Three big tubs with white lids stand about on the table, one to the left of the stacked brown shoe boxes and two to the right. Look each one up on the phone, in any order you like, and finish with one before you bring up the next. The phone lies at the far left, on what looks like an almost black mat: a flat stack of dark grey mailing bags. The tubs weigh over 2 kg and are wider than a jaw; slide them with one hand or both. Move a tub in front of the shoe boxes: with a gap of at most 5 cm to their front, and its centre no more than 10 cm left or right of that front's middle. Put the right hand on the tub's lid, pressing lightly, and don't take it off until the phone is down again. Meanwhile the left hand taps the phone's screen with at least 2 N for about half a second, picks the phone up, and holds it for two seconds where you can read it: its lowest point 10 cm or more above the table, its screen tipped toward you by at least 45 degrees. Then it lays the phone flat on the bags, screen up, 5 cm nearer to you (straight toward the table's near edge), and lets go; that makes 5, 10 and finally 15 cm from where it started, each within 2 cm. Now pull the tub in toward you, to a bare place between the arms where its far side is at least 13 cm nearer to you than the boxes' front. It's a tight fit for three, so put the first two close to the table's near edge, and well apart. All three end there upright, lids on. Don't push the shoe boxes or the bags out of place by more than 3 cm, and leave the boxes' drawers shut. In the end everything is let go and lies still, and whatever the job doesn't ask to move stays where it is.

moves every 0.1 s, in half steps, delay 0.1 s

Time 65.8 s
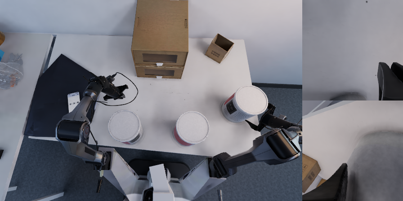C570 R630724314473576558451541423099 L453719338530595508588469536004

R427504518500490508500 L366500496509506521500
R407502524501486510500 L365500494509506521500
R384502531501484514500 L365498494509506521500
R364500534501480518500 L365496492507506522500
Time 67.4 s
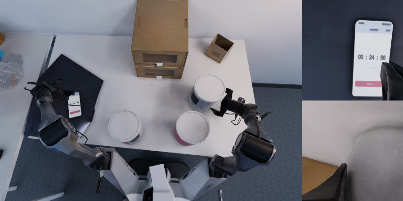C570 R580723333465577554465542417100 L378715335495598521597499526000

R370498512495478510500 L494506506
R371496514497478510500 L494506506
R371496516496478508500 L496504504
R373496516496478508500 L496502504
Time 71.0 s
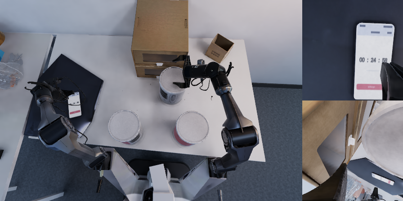C570 R523684355441570539500549413100 L377715336495597522597499525000

R496532492496496496500
R495532490494494496500
R498530492494496496500
R500528492494496496500
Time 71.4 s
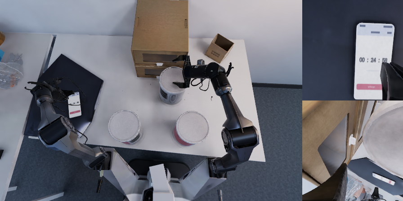C570 R523684355440570540500550413100 L377715336495597522597499525000

R500528492494496496500 L502516496494500498500
R500528492494496494500 L502532494486500497500
R500528492494496494500 L501558488474502494500
R500528492494498496500 L503576484463502492500
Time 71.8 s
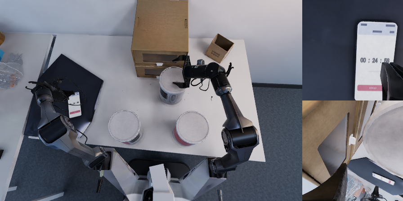C570 R523684355440569540500550413100 L376718335496598518597500525000

R500528492494498496500 L505570484471502492500
R500528492494496496500 L507556488484500495500
R500528492492496496500 L506544494494500498500
R500528492492496494500 L504544496
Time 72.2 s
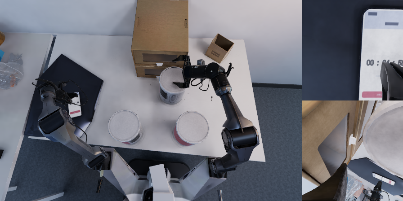C570 R523684355440569540500550413100 L376729334499600505597500524000

R500530492492496494500 L506544498
R500528492492496496500 L506542496
R500528492492496496500 L506528496
R500528492492496496500 L508520496
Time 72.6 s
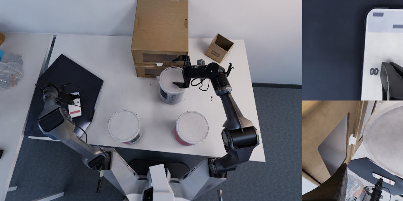C570 R523684355440569540500550413100 L376734334498600506597500524000

R500528492492496496500 L508520494
R500528492492496496500 L510520491
R498528492492496496500 L509502489494500496500
R498530492492496496500 L511484489494500496500
R500530492492496496500 L511464489494500496500
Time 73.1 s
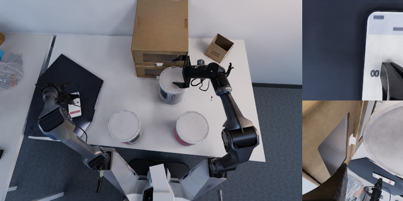C570 R523684355440569540500550413100 L376734335498600506597500524000

R500528492494496494500 L510444491
R500528492494496494500 L504448496500498500540
R500530492492496496500 L502458498502498502540
R500528492492496496500 L502474498500498502540
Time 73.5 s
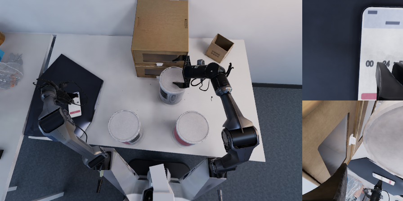C570 R523684355440569540500550413100 L377730334500600504597499524022

R500528492492496496500 L502482498500500502540
R500530492492496496500 L502488500500500502540
R500528492492496496500 L502492500500500500539
R500528492494496494500 L502504500500500500522
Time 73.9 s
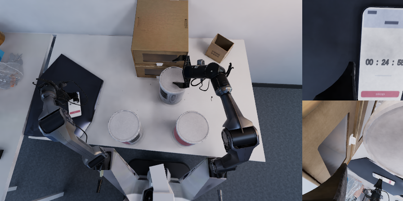C570 R523684355440569540500550413100 L377729334499600504597500524085

R498530492492496494500 L500516500500500500508
R500528492492496496500 L500528500
R500528492492496496500 L502538498
R500528492492496496500 L502538498
